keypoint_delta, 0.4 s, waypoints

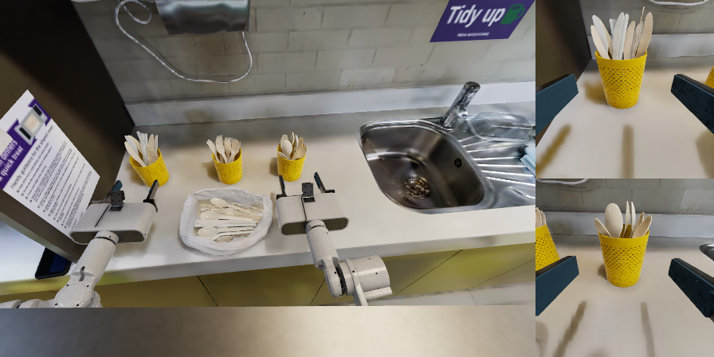R 90 575 454, -11 23 97, 99 0 11, 94. L -365 571 427, -3 22 98, 100 1 3, 94. Base. Head 0 52. Camera 678, 0 78 62, 100 0 0

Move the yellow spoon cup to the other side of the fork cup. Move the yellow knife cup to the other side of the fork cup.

R493518558502530490502528490 L494522555500529490500529491 B500500500 E500499
